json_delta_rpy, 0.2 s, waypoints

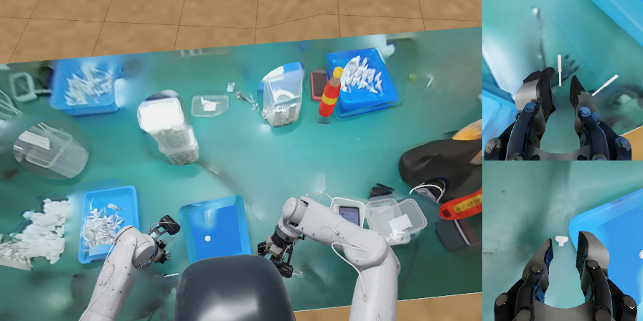R 335 -95 51, -49 52 -70, 33 85 40, 30. L 395 251 43, 12 -13 -98, -70 -71 1, 17. Camera 75 -23 1335, 46 -2 -89, -6 -100 -1

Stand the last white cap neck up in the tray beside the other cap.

{"right": {"position": {"x": -3.4, "y": -6.4, "z": -3.0}, "rotation": {"roll": 2.5, "pitch": -0.2, "yaw": 4.4}, "grip": 0.25}, "left": {"position": {"x": 0.4, "y": 3.2, "z": 0.3}, "rotation": {"roll": 0.6, "pitch": 0.1, "yaw": -0.4}}}
